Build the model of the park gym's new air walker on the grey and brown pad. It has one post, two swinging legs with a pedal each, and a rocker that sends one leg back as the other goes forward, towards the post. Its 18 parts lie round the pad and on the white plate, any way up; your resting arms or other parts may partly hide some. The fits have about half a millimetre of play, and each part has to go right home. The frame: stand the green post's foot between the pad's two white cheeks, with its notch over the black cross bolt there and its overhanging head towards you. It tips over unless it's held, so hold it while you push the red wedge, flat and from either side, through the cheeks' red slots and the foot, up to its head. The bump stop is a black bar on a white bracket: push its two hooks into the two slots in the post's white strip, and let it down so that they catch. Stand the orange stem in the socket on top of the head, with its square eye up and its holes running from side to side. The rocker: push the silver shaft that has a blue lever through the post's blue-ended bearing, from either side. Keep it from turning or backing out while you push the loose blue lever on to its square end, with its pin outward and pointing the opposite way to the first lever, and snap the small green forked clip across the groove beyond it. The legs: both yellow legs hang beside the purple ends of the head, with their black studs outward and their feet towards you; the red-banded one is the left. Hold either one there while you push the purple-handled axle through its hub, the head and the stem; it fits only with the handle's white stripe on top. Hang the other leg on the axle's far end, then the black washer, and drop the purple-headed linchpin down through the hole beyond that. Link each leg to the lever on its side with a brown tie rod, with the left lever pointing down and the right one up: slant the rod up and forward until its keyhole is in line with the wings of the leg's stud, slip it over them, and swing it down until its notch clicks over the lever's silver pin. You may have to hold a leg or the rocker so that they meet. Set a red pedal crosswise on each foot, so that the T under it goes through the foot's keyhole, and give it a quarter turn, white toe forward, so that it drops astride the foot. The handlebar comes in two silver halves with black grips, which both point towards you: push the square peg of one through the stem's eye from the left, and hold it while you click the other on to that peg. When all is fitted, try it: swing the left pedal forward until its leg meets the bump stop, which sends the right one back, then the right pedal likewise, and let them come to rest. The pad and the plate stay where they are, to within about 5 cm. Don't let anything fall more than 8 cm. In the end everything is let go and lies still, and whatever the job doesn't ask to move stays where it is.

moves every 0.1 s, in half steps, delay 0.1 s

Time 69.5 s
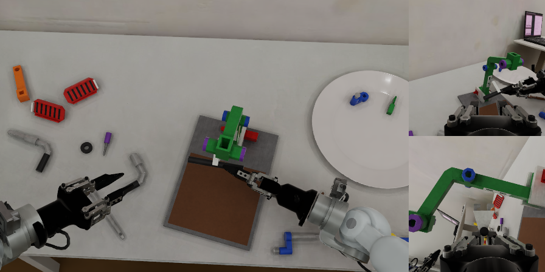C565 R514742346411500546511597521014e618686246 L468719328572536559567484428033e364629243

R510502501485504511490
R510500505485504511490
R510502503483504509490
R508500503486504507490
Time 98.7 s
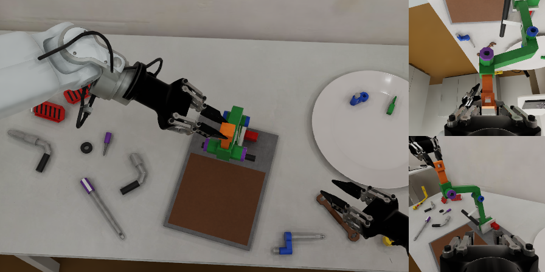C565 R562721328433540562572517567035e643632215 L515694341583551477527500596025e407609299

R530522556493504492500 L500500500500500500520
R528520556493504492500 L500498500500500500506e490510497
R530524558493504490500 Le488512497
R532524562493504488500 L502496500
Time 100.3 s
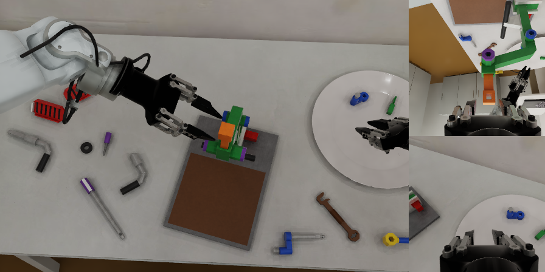C565 R591746373461575554586509551035e635653247 L509692342583550477526501596046e401611296

R530526564489506487500 L478490505486490497500
R528524564489508485500 L486500503478484493500
R520518553491506489500 L490508497480486495500
R513514543493504492500e468490558 L489510493476484496500
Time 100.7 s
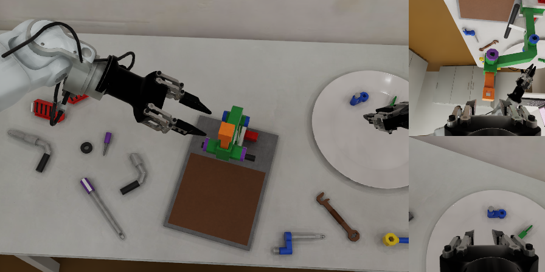C565 R598752384471582549589504545035e628656260 L505690343587545478519511598046e398612294

R518516537493504492500e469484554 L491506493471480492500
R514506525495502492500 L489512491467478492500
R501498512 L489512489465478492500
R496498502 L489510491467480492500
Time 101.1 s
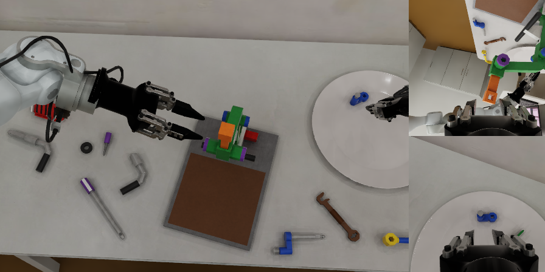C565 R601755389476585546590502543035e623655268 L503691342592536482506531595046e393616291

L487512491467480492500
L489510493467480492500
Re502482506 L489510491465480492500
Re503478508 L489510491465480492500
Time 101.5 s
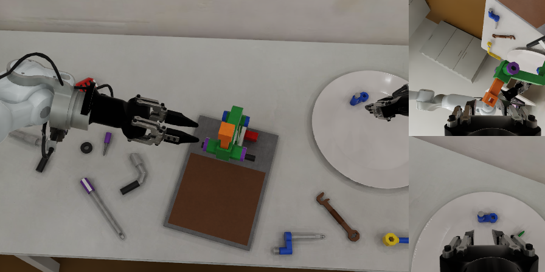C565 R601755390476585546590502543035e623654269 L501693340596527488495553585046e389620288

R504498502 L487512491467480492500
L487512493467480492500
L489512493465480492500
L489512491465480492500
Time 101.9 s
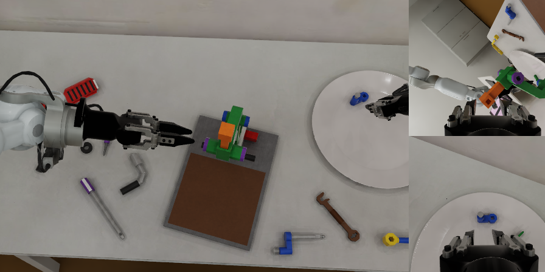C565 R601754390476585546590501543035e623652270 L498694339598519497488572568046e385623284

L487512491465480492500
Re500480506 L487512491465480492500
Re501478508 L489510491465482492500
R504500500 L489510491465482490500
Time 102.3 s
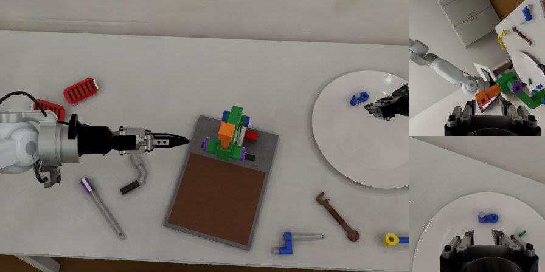C565 R601755390476585546590502543035e623651270 L496696339599514508484587546046e381625279

L487512493465482490500
L485514491465482492500
L487512491465482492500
L487512491465482492500
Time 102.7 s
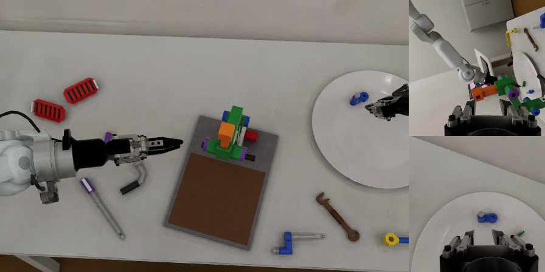C565 R601754390476585546590502543035e623650271 L493698338598511518486597521046e377627275

Re500480506 L487512489465484490500
Re501478508 L487512491465484490500
L487514491465484492500
L487512491465484490500
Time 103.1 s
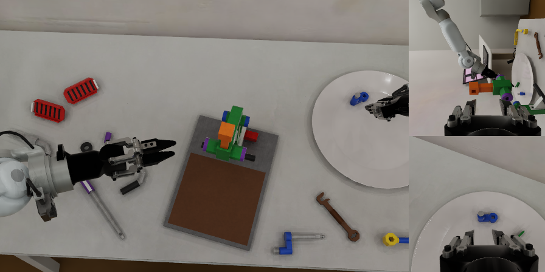C565 R601755390476585546590501543035e623648272 L490701337596510527491599494046e374628270

L485510491465482490500
L485512491465482490500
L487512489465484490500
Re498482506 L487510491465486488500
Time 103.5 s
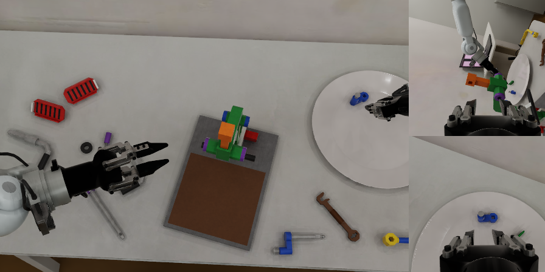C565 R601755390476585546590502543035e623647272 L487703335592512537501595469046e372628266

Re498482506 L486510493467484488500
L484512493467484490500
L485512491465484488500
L486510493467484488500
